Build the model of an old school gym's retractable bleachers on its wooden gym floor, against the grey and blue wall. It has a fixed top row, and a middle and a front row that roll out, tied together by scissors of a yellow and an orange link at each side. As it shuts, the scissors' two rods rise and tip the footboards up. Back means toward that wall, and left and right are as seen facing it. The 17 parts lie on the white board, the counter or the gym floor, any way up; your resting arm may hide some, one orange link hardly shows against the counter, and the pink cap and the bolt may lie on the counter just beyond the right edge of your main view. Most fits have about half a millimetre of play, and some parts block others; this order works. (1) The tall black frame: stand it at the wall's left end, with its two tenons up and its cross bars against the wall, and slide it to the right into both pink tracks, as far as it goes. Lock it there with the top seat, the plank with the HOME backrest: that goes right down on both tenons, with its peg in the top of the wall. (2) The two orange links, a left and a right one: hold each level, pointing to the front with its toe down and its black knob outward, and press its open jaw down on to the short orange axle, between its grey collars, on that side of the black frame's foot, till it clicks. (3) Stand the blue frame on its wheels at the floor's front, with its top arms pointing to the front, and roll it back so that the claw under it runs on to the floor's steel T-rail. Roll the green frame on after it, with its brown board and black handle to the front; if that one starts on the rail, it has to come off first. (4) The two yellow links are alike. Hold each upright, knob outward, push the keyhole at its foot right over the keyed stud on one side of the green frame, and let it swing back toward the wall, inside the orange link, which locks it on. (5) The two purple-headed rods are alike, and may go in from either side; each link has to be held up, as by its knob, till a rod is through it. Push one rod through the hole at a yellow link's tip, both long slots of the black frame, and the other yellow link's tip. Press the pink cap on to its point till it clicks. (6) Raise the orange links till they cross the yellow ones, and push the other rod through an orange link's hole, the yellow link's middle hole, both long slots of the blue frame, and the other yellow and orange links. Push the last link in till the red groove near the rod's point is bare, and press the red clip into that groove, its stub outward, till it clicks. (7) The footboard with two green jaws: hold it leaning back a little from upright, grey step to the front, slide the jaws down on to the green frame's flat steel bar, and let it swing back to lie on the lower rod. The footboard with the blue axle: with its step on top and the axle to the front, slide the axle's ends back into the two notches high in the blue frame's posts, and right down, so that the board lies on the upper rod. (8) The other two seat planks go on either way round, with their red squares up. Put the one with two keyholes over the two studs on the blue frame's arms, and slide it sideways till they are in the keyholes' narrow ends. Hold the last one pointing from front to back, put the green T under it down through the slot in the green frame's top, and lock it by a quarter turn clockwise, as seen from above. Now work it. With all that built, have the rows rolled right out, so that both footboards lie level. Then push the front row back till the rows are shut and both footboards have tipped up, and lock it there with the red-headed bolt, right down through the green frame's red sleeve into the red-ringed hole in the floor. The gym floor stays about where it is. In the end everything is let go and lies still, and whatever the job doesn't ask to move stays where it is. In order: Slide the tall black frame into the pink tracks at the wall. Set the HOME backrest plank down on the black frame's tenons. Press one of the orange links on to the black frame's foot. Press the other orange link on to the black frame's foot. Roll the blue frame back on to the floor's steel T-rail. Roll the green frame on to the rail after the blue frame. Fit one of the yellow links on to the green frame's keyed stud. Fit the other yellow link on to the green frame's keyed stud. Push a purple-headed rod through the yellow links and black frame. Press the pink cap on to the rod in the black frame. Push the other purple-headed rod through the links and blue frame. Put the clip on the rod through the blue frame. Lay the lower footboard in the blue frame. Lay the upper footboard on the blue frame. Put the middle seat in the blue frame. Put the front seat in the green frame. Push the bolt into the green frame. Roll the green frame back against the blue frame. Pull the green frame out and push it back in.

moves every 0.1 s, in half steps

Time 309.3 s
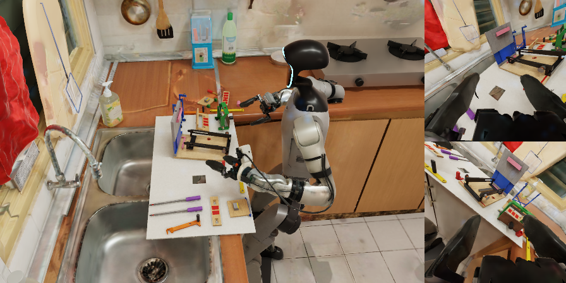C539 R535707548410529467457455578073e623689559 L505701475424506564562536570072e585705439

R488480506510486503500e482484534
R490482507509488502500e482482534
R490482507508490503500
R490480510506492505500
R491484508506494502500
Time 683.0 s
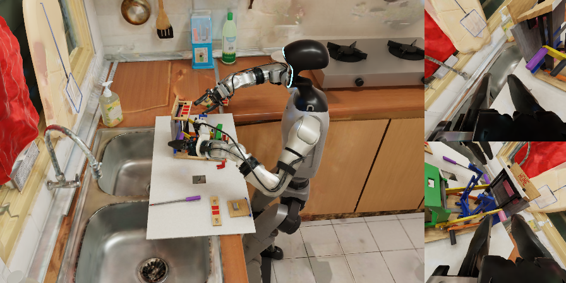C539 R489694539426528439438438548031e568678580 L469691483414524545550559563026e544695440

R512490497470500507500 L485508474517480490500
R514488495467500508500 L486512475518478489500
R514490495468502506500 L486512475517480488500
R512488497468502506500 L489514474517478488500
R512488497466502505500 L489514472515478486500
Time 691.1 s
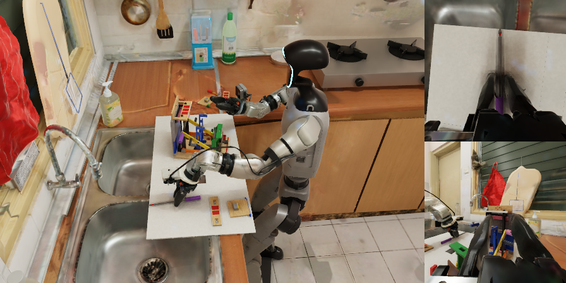C539 R503685536418458460455504589031e579700573 L471724449454588486482506598009e531685449

L500500500500500500488
hold
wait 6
R491494496 L500490500498500509496
R482490491 L498480499498502516496
R474488488 L498472503496502522496
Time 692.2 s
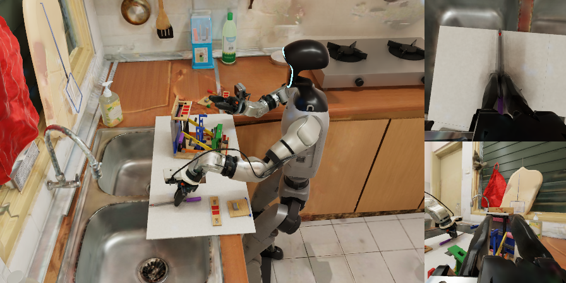C539 R501684535419458459454502589031e578699573 L471723448451586485481507598005e532687448

R478494493 L497472508498504519496
R484502501 L495466506498502523496
R492504504 L494462505497502528496
R496502502 L494462505498502529496e524516478
R496502502 L494464515500506523496e517506480
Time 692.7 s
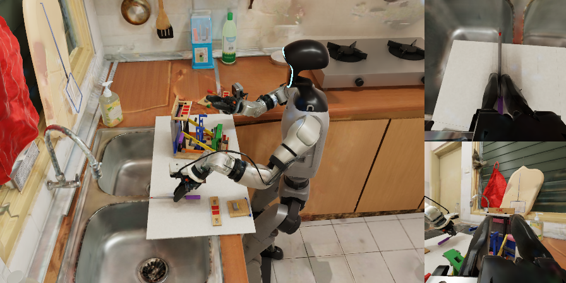C539 R499683534419458459454502589031e576700573 L471717448436575483481506598005e537692445

L495468526504510515496
L495470534506512512496
L497472528506510512496
L496472525506510512496
L498474523504510511496
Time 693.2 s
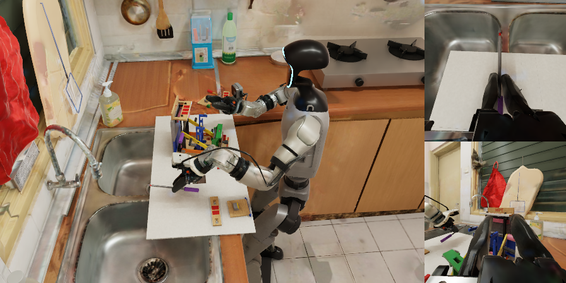C539 R499683534419458460454503589031e576700573 L470711454429569490488502599005e538692444

L496476525504510511496
L498474526507510510496
L497474528507510510496
L498474529507512510496e504494491
L497474530507512510496e504494491
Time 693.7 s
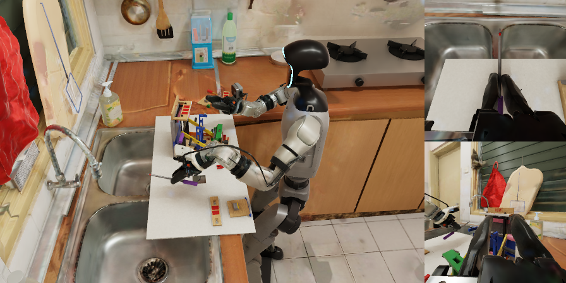C539 R499683534419458460454503589031e576700573 L469706458423564497495498600005e538692443

L500476530507512510496
L500478530507510510496
L500474527507510510496
L498474529507512510496
L500474530509512512496
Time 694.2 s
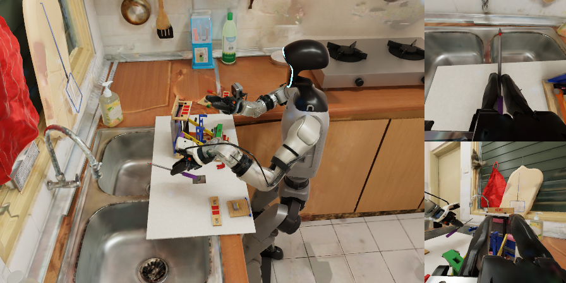C539 R499683534418458460454503589031e576700573 L469702464419558506503494600005e538692443

L498472529509512512496
L499476524507508510496
L499478524507508508496
L500472527507510510496
L500470527509512512496
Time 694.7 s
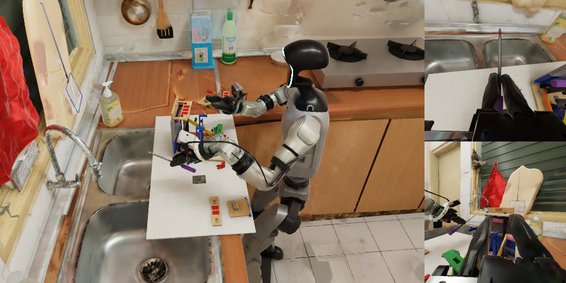C539 R499683534418458460454503589031e576700573 L469697469416552514511490599005e538692443

L500470530510512513496
L500470527509510512496
L499476522507508510496
L500476523508508509496
L501474526510510510496
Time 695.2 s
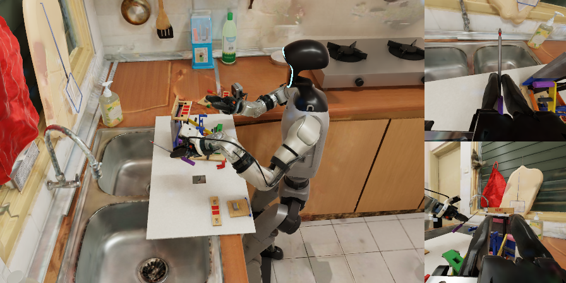C539 R499683534418458460454503589031e576700573 L469693475414546524519485597005e538692443

L501472528510510510496
L501468528509510512496
L501470528509510512496
L502476521507508510496
L502476521507510510496
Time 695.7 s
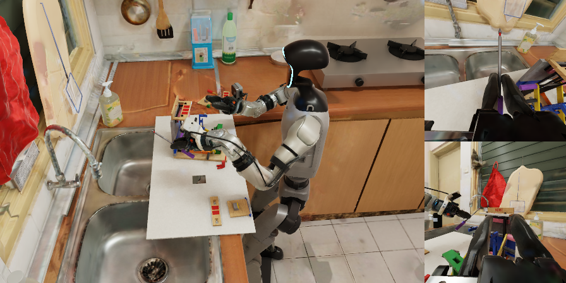C539 R499683534418458460454503589031e576700573 L469688480413538532527482595005e538692444

L502474524507510510496
L504474528508512509496
L503472530509512512496
L503472530509512512496
L502478521508508509496
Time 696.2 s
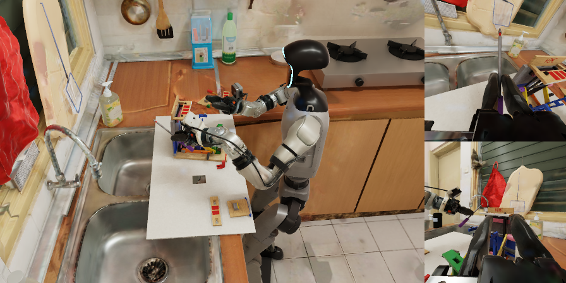C539 R499683534418458460454503589031e576700573 L470683485414530541536479591005e537692445

L504478521507508508496
L505476524508510509496
L507472528509512512496
L507472528509512512496
L508470529509512512496
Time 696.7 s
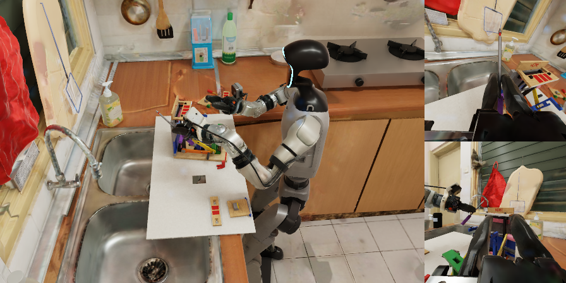C539 R499683534418458460454503589031e576700573 L471679490416522549544476587005e537692445

L506478519507508508496
L506478519507510508496
L506478522507512510496
L508472526509512512496
L510472527510512513496
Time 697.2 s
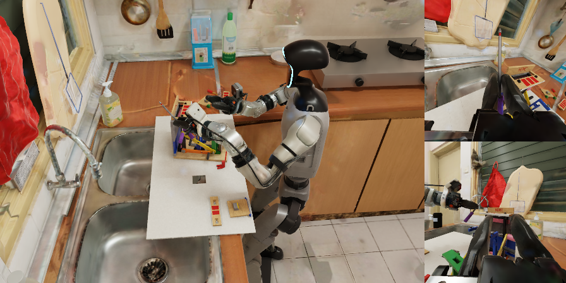C539 R499683534418458460454503589031e576700573 L472674495419514556552475582005e536692446

L510474527509512512496
L511472526509512512496
L511474526509512512496
L512472527510514513496
L512472527510514513496
